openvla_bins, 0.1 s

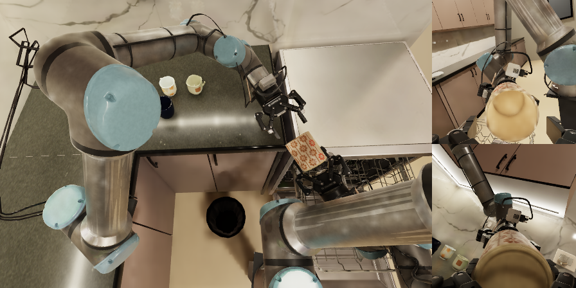R 273 31 673, -52 -84 13, 78 -54 -34, 80. L 232 -39 685, 52 85 -13, -84 53 8, 88. Camera 1662, -7 -44 -89

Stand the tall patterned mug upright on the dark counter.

128 128 128 128 128 128 114 129 132 128 126 128 127 255
